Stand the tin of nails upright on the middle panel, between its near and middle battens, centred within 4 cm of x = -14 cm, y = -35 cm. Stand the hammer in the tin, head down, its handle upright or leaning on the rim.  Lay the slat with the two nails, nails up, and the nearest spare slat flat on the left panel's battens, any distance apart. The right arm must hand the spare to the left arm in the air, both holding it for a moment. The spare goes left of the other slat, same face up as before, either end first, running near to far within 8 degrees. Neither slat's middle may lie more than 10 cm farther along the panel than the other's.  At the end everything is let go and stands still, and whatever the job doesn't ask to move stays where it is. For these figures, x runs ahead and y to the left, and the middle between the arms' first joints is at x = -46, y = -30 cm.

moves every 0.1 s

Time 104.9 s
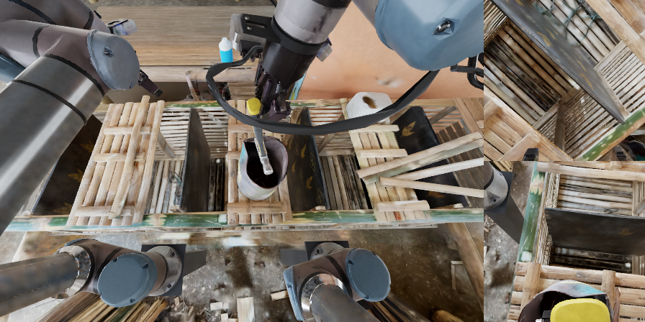C566 R506582311478597497487500599038 L431608357522595522428500569061

R502524499501500494490
R502523499500500494490
R501524499500500495490
R501524499500500497490
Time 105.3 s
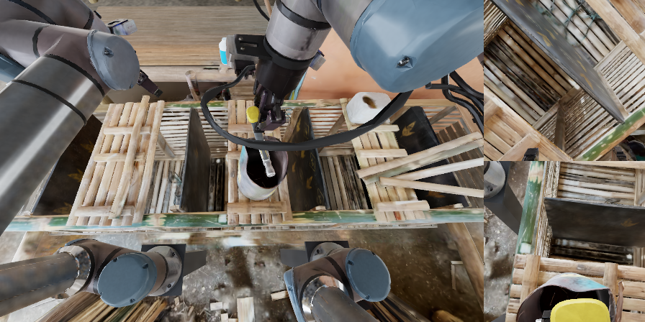C566 R506587311482598498487500599038 L431608357522595522428500569061

R501525500
R501523500
R501522500
R500523500
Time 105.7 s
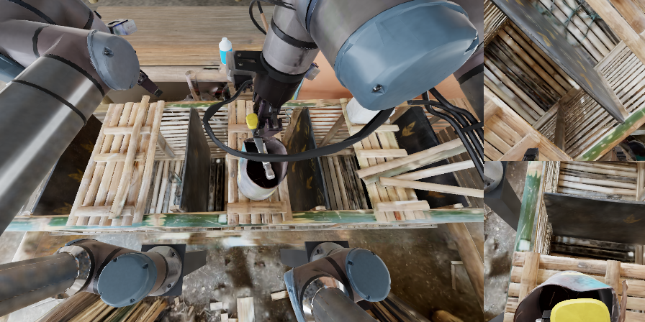C566 R506594310483599498487500599038 L431608357522595522428500569061

R500523500
R500522500
R500522500
R500523500
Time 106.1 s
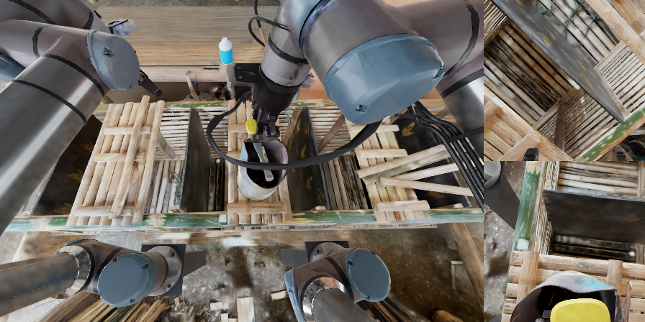C566 R506599311483599498487500599038 L431608357522595522428500569061

R501524500
R501522500
R501522500
R501522500
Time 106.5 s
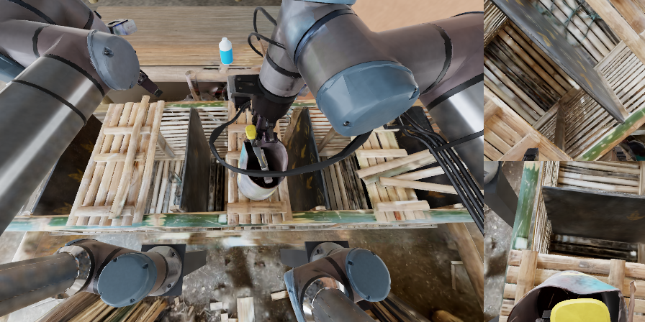C566 R506604310483599498487500599038 L431608357522595522428500569061

R501523500
R501522500
R501522500
R501523500
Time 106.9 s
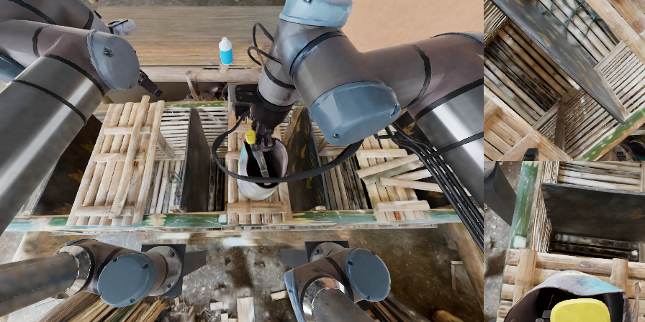C566 R506610310483599498487500599038 L431608357522595522428500569061

R500524500
R500522500
R500522500
R501523500
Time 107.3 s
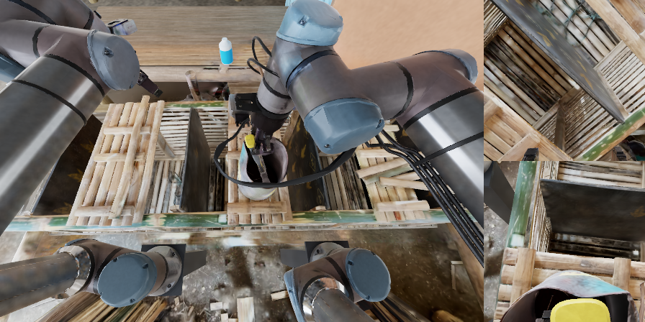C566 R506614310483599498487500599038 L431608357522595522428500569061

R501524500
R501522500
R501522500
R501523500
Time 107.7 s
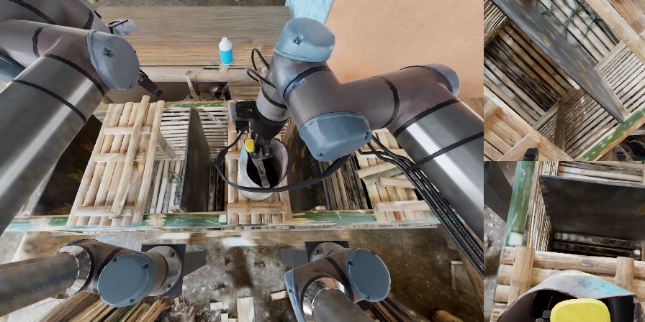C566 R506620310483599498487500599038 L431608357522595522428500569061

R500524500
R500523501
R500523501
R501524500
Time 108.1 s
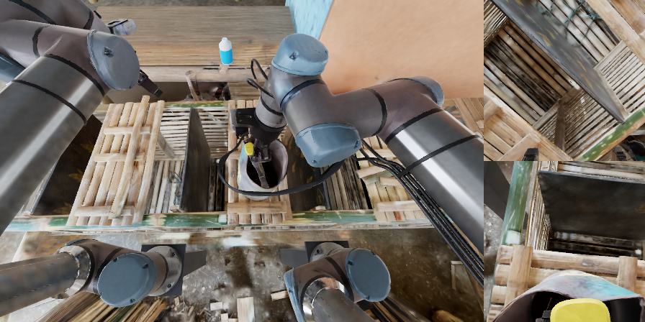C566 R506625310483599498487500599038 L431608357522595522428500569061

R501524500
R501523500
R501520500
R501518500
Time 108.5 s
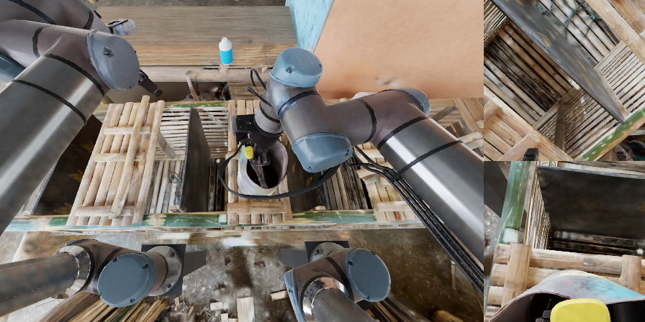C566 R506631310483599498487500599038 L431608357522595522428500569061

R501515500
R500512500
R500508501500501499537
R500505501500501499537
